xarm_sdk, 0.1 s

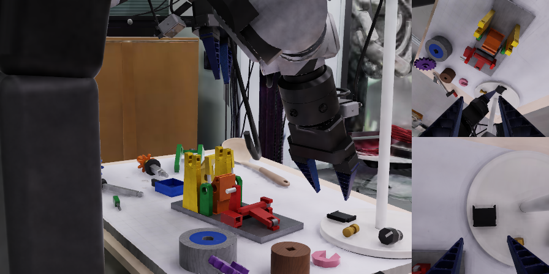R 417 -124 74, 44 14 -88, 27 -96 -2, 58. L 296 60 264, -9 -32 -94, 75 59 -28, 46. Camera -261 -909 385, 47 86 -21, 88 -48 0
right.set_servo_cartesian([417.1, -124.1, 74.0, -179.0, -27.8, 15.3])
right.set_gripper_position(473)
left.set_servo_cartesian([295.7, 59.6, 263.6, -163.5, 10.9, 131.4])
left.set_gripper_position(376)

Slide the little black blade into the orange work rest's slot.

right.set_servo_cartesian([420.2, -122.2, 69.8, -178.8, -27.8, 15.4])
left.set_servo_cartesian([295.5, 60.5, 264.4, -163.5, 10.9, 131.4])
left.set_gripper_position(384)
